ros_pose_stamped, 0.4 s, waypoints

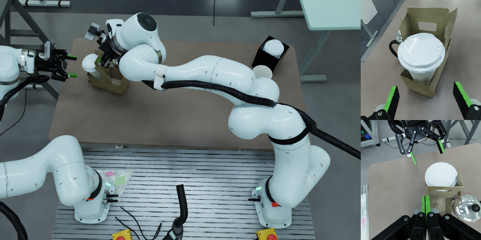R 440 350 260, 12 65 -75, 98 -18 0, 0. L 484 494 153, 19 -87 -45, -98 -18 -7, 89. Camera -249 10 1164, 43 1 -90, 3 -100 0
right_pose: {position: {x: 0.4400, y: 0.3501, z: 0.2604}, orientation: {x: -0.718, y: -0.600, z: -0.271, w: 0.227}}
right_gripper: {position: 0.0000}
left_pose: {position: {x: 0.4839, y: 0.4939, z: 0.1532}, orientation: {x: 0.644, y: -0.558, z: 0.420, w: 0.313}}
left_gripper: {position: 0.0894}

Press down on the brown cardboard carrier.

right_pose: {position: {x: 0.4421, y: 0.3547, z: 0.2607}, orientation: {x: -0.718, y: -0.599, z: -0.272, w: 0.227}}
right_gripper: {position: 0.0004}
left_pose: {position: {x: 0.4838, y: 0.4939, z: 0.1533}, orientation: {x: 0.644, y: -0.558, z: 0.420, w: 0.313}}
